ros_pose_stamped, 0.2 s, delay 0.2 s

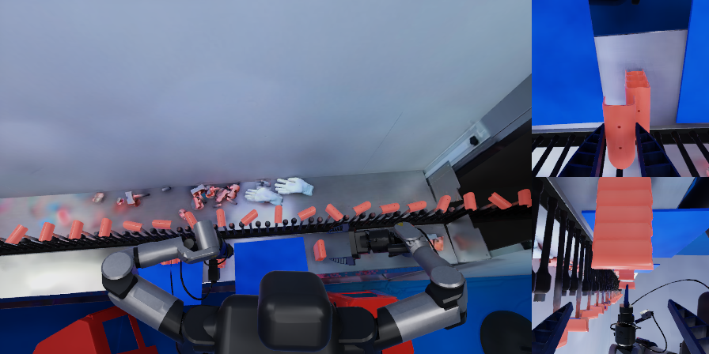R 302 -231 172, 0 85 -53, -100 -3 -5, 101. L 259 230 136, -1 -1 -100, -6 100 -1, 30. Camera 58 26 1291, 45 2 -89, 2 -100 -1
right_pose: {position: {x: 0.3024, y: -0.2314, z: 0.1723}, orientation: {x: -0.636, y: 0.599, z: 0.332, w: 0.354}}
right_gripper: {position: 0.1009}
left_pose: {position: {x: 0.2593, y: 0.2302, z: 0.1356}, orientation: {x: 0.031, y: -0.999, z: 0.007, w: 0.003}}
left_gripper: {position: 0.0303}

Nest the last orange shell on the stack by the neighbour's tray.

right_pose: {position: {x: 0.3025, y: -0.2314, z: 0.1721}, orientation: {x: -0.636, y: 0.599, z: 0.333, w: 0.354}}
right_gripper: {position: 0.1018}
left_pose: {position: {x: 0.2604, y: 0.2532, z: 0.1519}, orientation: {x: 0.045, y: -0.999, z: 0.003, w: -0.001}}
left_gripper: {position: 0.0197}
